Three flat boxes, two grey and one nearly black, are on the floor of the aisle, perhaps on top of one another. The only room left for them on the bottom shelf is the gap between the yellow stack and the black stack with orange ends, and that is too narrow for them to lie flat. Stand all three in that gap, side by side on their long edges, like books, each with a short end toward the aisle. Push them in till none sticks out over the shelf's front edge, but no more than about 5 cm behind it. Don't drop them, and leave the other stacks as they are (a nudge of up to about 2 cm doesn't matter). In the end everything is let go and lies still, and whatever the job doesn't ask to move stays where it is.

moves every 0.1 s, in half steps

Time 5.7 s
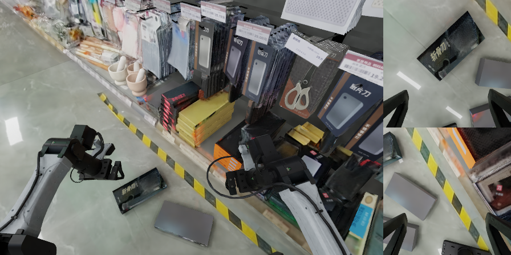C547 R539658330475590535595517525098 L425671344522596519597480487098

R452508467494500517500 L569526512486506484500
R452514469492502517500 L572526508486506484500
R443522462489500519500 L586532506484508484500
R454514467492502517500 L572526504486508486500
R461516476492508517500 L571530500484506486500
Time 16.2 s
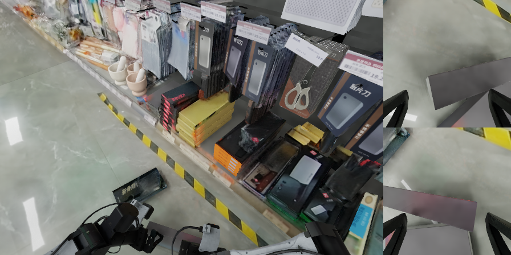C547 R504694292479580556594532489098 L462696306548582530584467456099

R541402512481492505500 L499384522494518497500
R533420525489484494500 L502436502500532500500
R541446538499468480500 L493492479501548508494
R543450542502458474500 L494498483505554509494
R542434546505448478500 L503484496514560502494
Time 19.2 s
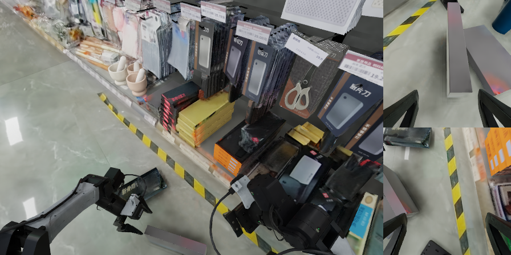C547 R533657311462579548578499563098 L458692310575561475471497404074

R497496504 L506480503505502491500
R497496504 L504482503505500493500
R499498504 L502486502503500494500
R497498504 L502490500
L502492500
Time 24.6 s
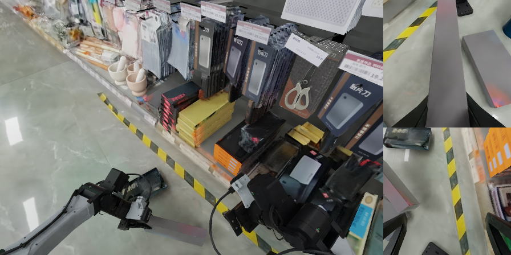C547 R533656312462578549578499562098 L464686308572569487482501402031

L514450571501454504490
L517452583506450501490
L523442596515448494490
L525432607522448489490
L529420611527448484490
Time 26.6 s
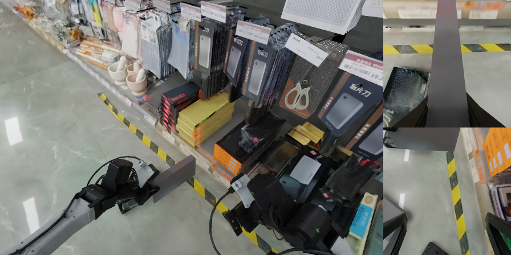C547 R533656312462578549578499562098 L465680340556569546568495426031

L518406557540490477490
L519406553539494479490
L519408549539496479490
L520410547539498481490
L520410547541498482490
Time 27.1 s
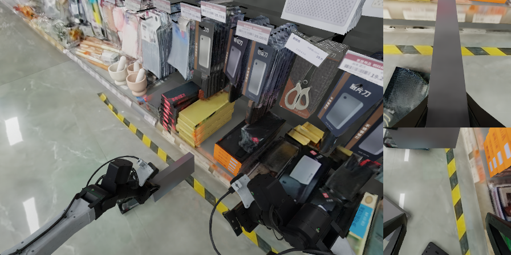C547 R533656312462578549578499562098 L465679341555568549570494429031

L520410547541498482490
L518414545539500481490
L516422541535500483490
L515436534528500486490
L512448530522500489490
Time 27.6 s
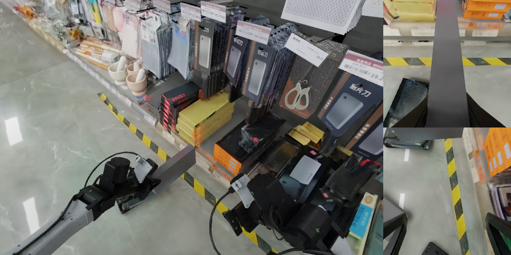C547 R533656312462578549578499562098 L466673344558560555571497429031

L511458524517500492490
L509464519515500494490
L508470517513500494490
L504478513509500495490
L503486508
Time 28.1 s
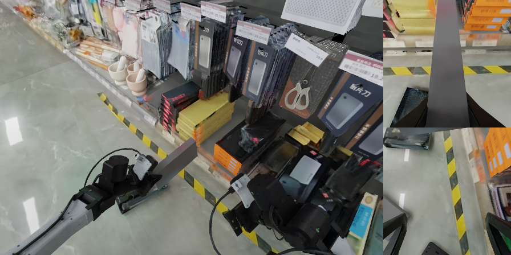C547 R533656312462578549578499562098 L467669347560554559570500429031

L502496502
hold
L500506498
L500508498
L500506498
L500506498
L500506498
L500506498
L500506498
L500506498
L518508517
L536510533497500504490
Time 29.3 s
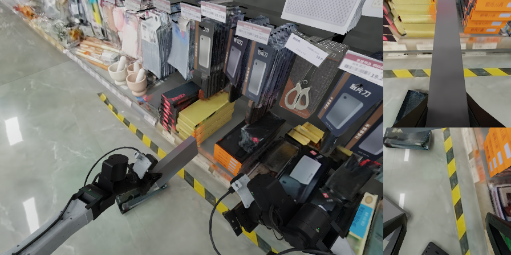C547 R533656312462578549578499562098 L468667348560553560570500429031

L555512554
L566518564
L544516547
L541512550498494502490
L544508559498492502490
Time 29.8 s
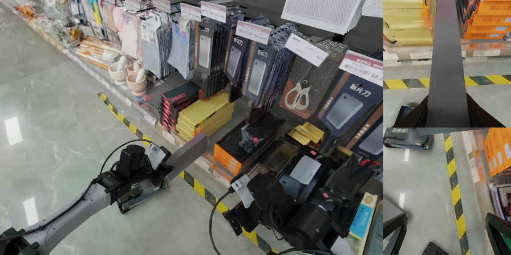C547 R533656312462578549578499562098 L478669356561555557569500427031

L550506562500494502490
L552518560495494503490
L552526558493494505490
L549526555493494505490
L545530557493492507490
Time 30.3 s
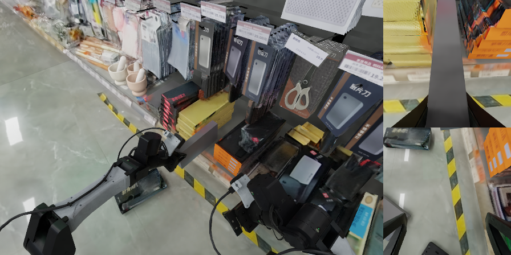C547 R533656312462578549578499562098 L491667370561553559569501427031

L541534556491492509490
L530538561491490509490
L518540559488490510490
L507544553488490512490
L501544551488490512490
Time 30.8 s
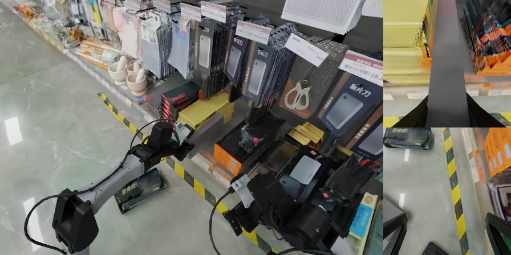C547 R533656312462578549578499562098 L498667382560554559569502428031

L495544534488490510490
L498546526488492512490
L499546524488492512490
L499542522488492510490
L494546513490492511490
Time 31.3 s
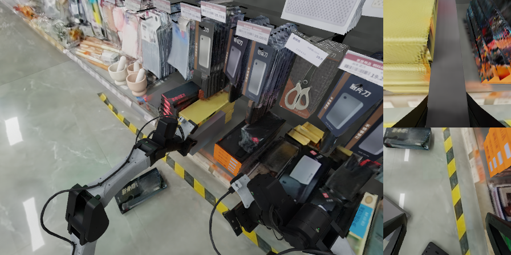C547 R533656312462578549578499562098 L501667386559556559570502429031

L489550505488494510490
L490552503488494510490
L491552505488494510490
L498552502488496510490
L502552498489496509490
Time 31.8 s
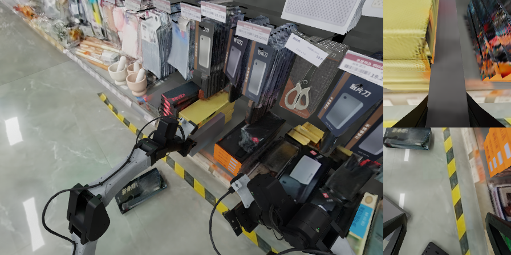C547 R533656312462578549578499562098 L500669386558558558570501429031

L505548495489498509490
L505542495491498507490
L507542491491500507490
L507542493491498507490
L507542493491498507490
L505542495491498507490
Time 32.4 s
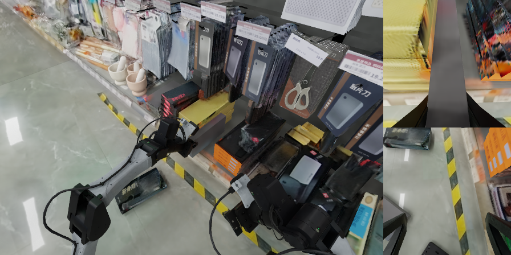C547 R533656312462578549578499562098 L501670386558558557570501428031

L503542496491498507490
L501542496491498507490
L500540498491498507516
L498532498491498505516
L496522497493498505514
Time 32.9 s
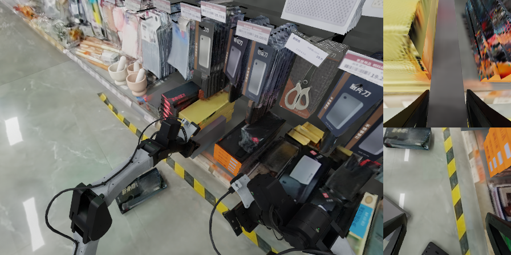C547 R533656312462578549578499562098 L503670386558557557570501428045

L493532495491496507500
L491538493489498509500
L491538493489498509500
L491538491489500509500
L493534491491500507500
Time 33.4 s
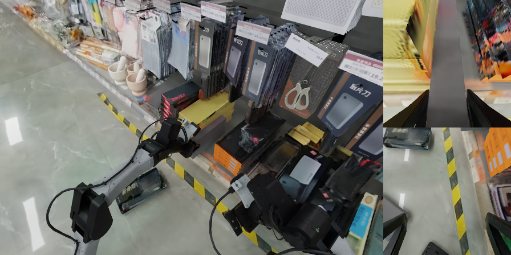C547 R533656312462578549578499562098 L502671386558559557570501429045

L493524493493500505500
L495514495
L497512495
L496510497
L498508498
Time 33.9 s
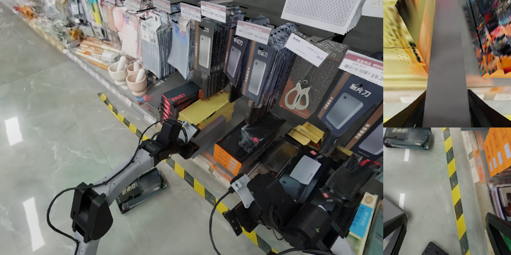C547 R533656312462578549578499562098 L502673385556561555570500429045

L498506500
hold
hold
L484502484507500493500
L469506465514500488500
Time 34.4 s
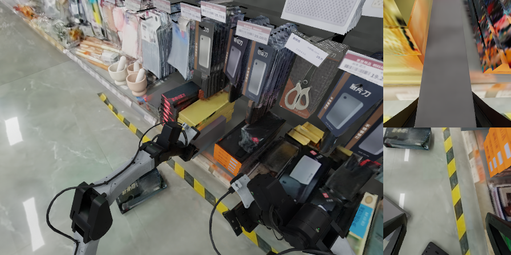C547 R533656312462578549578499562098 L500681383555565553570499429045

L456494453523498481500
L463428462539498467500
L482400485539500467477
L501390510536500471477
L511390526532500474487
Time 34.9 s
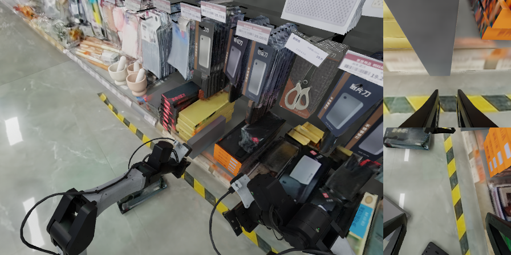C547 R533656312462578549578499562098 L494688374557559557570500429023

L505404519525500479500
L502414512519500482500
L499420508516500484500
L503430508514502486478
L507448509512502490478
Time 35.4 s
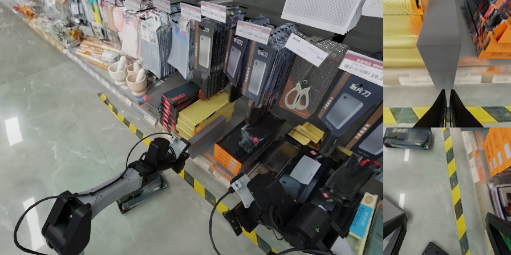C547 R533656312462578549578499562098 L494678376561550562571501429004

L527476526505502495493
L545494541
L561500557
L561532553491502505500
L545556539487500508500
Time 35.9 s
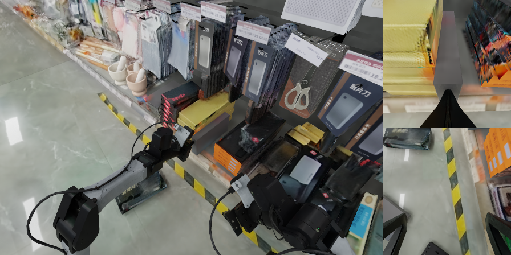C547 R533656312462578549578499562098 L500669386563542565571502430000

L541560526486500510500
L540558520486500510500
L540554520489500509500
L536556517489500509500
L530558514488500510500
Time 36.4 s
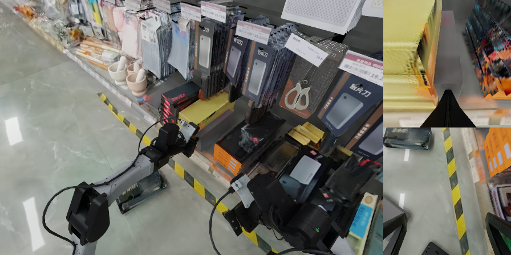C547 R533656312462578549578499562098 L505669390564542565571501429000

L527560512488500510500
L527560512488500510500
L527562512488500510500
L529560512488500510500
L527562510488498510500
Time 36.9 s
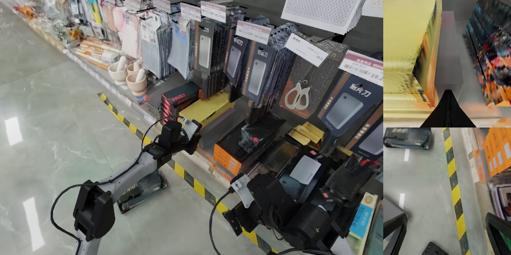C547 R533656312462578549578499562098 L508669393564542564571501429000

L522562505488498510500
L518562501488498510500
L516562500488500510500
L516562500488500510500
L516562500488500510500
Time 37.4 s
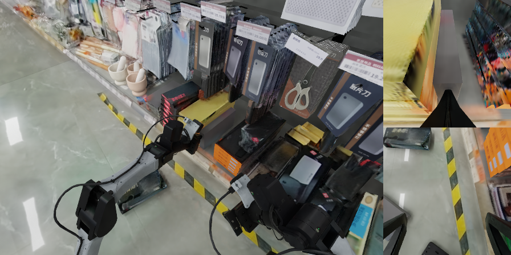C547 R533656312462578549578499562098 L509670393564543564570501429000

L512558500488500510500
L506544497491500509500
L500518500
L495494503
L497484506
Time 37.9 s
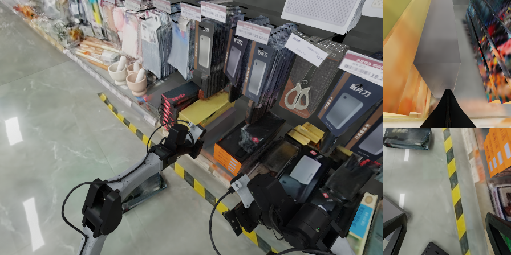C547 R533656312462578549578499562098 L511678392562550561570500429000

L497488504
L498494502
L498496502
L498496502
L498496502
L498496502
L500496500
hold
L500496500
L500496500
L500496500
L500496500
L500496500
L500496500
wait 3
L479496479
L457496458
L456492453
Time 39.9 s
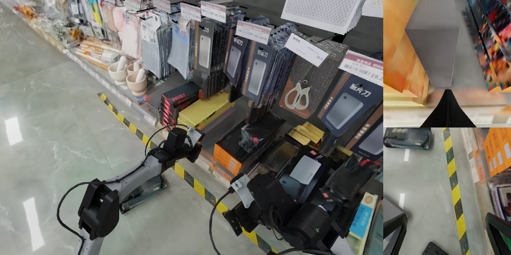C547 R533656312462578549578499562098 L508683388560554559570499429000

L447466458505498495514
L440450467507496491506
L430460466503496492500
L424478481493492495500
L424496493482488496507
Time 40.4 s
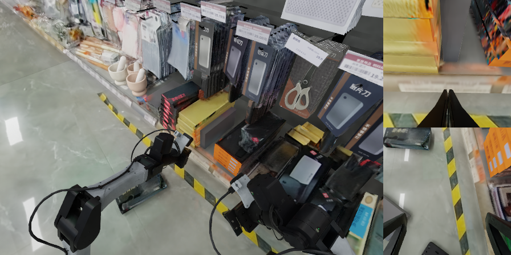C547 R533656312462578549578499562098 L495681383558553562574499432004

L434510497476490497507
L427530490466488497513
L424540481458486498509
L430536478460488498505
R482496514498500502500 L427536474456484498509
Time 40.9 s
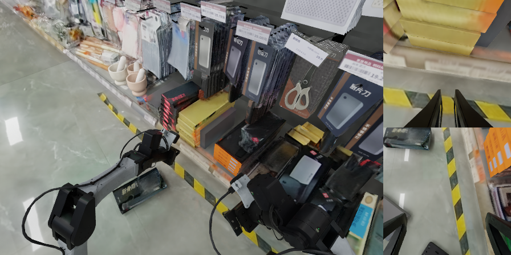C547 R533656312462578549578499562098 L482685386552561560580491440017

R464494529495498503500 L423534471454484496509
R459490533495498505500 L437524471458486494505
R443478546497498510500 L440518469461486492508
R432462553500500516500 L444514468463484493508
R421454560501500520500 L444512468461484492505
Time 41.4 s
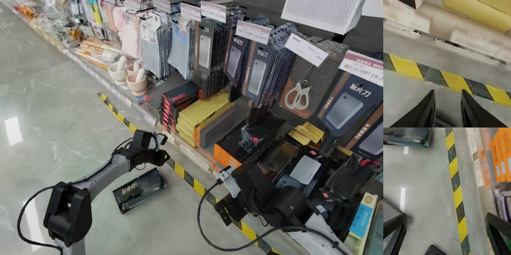C547 R526659319465583543578500563098 L467694384544574550587479454033

R414462563499498520500 L442510468461482492509
R413468560497498520500 L442508468461482490508
R413470560497498522500 L443514462459482490500
R436466541501498520500 L463512462467488491500
R433472543501498520500 L463512460467488491508
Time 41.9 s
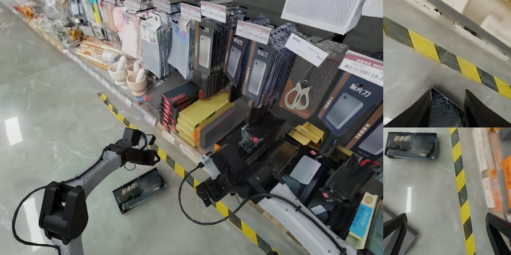C547 R513659330462584538577507563098 L455696382541581543591471469042

R429478547499498518500 L463512458465486491508
R415482559497498518500 L454514457461482490505
R431484545498498516500 L463508464467486491500
R433488543497498518500 L463510460467484489508
R431486545497498518500 L466514455463484489508
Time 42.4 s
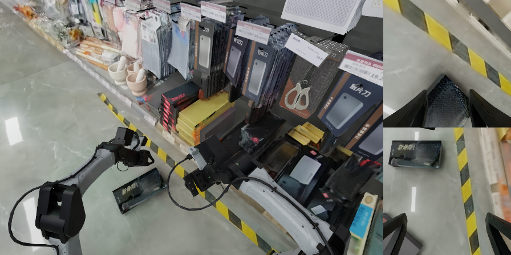C547 R503662338459585534577511563098 L447698379539585537592466482053

R417490557497498520500 L459518448459482488505
R431492545498498516500 L468514453465486489500
R434498541498498516500 L468512453463484489508
R430500541497498518500 L471512449461482488508
R418504551496498518500 L463514446458480486500
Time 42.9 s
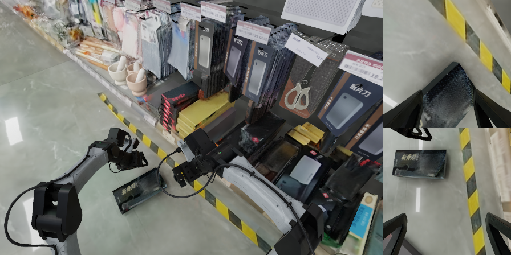C547 R492666347456585530576517563098 L439699375538588529592461496063

R434504541496498516500 L472514452463484489500
R434508539496498516500 L473516448462484486507
R434510539496498516500 L478516444460482486507
R420516549496498518500 L472516440456480486500
R434512539498498516500 L477514446462482486500
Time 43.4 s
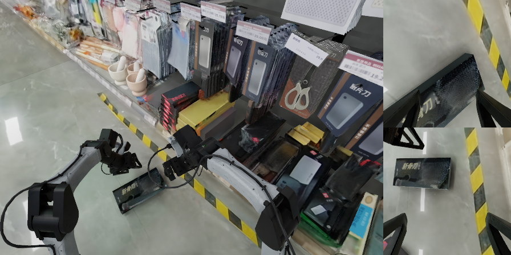C547 R482673355454585526575522562098 L431700371538590522590459511069

R436520537496498516500 L478514444460482486508
R434520537496498516500 L480516441458482484508
R423526548496498518500 L475516436454478483505
R436520535496498514500 L482516443460482486500
R439528530494498513500 L484514441458482484508
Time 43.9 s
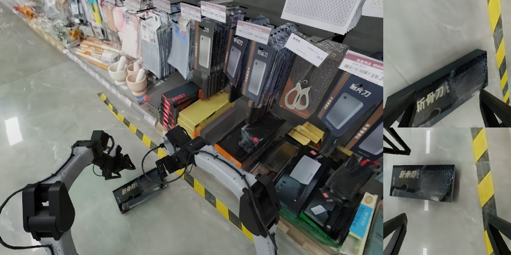C547 R473682361452585522574526562098 L425701367540590516587457526079

R437530530494498515500 L486514439456480484508
R428538538494498515500 L483512435452478481500
R441532530496498514500 L488512442458482484500
R444536526494498513500 L491508438456480482507
R446530525494498513500 L495506439456480482507
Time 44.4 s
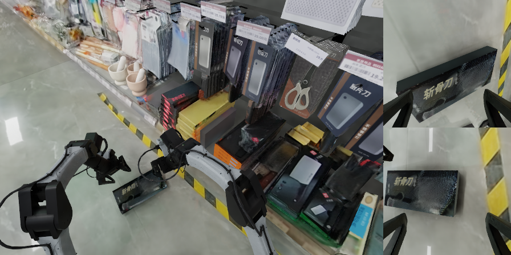C547 R466692366450584519574530561098 L420701362542590510582458539089

R442532528496498516500 L493504436456480482500
R446534527494498513500 L492504440458480482500
R457522516496498512500 L502504446462486483500
R460512514496498512500 L505504448464486483506
R462506513498498512500 L507504450466488483506
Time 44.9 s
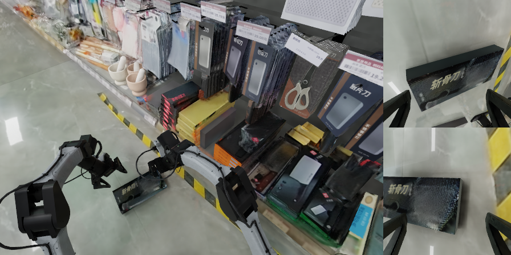C547 R461699369448584517573533560098 L416701359545589505577459549094

R462506515498498512500 L505502452466488483500
R466512513497498510500 L505504452466488485500
R468512512497498510500 L507504452468490485500
R468510510497498510500 L509502453468490485500
R471510508497498510500 L508502455468490483500
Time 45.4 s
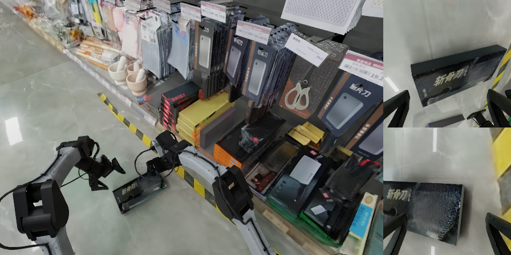C547 R458702371447583516572535560098 L414701357546589503574460554096

R470508510497498510500 L508502455468490483500
R473504508497498508500 L510502457470490486500
R475502507499498508500 L514500460472492486500
R479498503499500508500 L515500462474494486500
R482500499497500508500 L515500462474494486500
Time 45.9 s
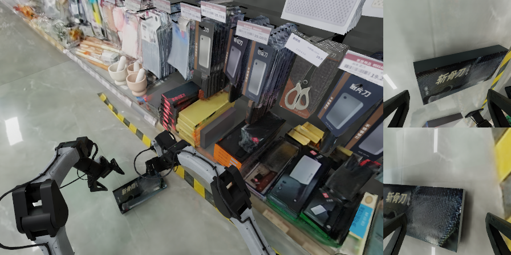C547 R457702372446583516572535560098 L414702356547588502572460556096

R482500499497500508500 L515500462474494486500
R484500500497498506500 L513500463475494488500
R486502500 L510498469481496491500
R488502500 L508496475487498494500
R494500501 L504496482490500497500
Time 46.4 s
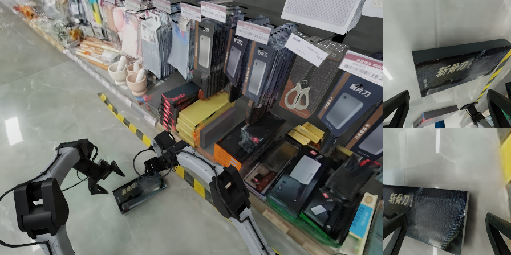C547 R455703372444582514571538560098 L415702352552585495569462562096

R496496501 L502498488494500499500
R497496504 L499500494
hold
hold
hold
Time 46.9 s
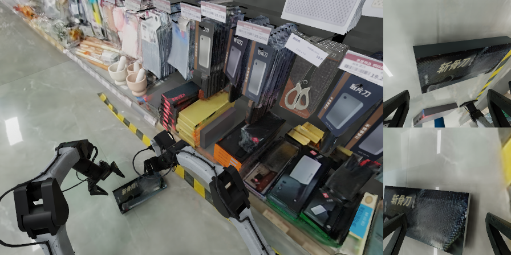C547 R455702372444581514570538560098 L416701351552585494568463563096

hold
hold
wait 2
R494526499 L500532502
R486552498500498498500 L500562502500498500500
R486554496 L500564502
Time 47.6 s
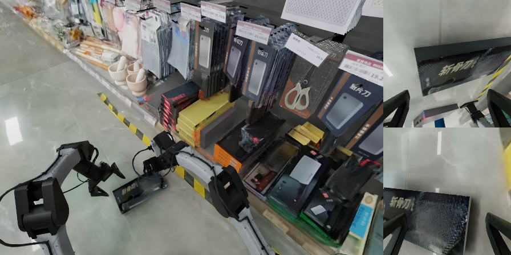C547 R453704373443581515570538561098 L416705350552585492568463563096

R490566488 L503566508
R496568487 L504560517
R496556487 L507548519506500501500
R495546489 L512538516
R493532489 L518524519
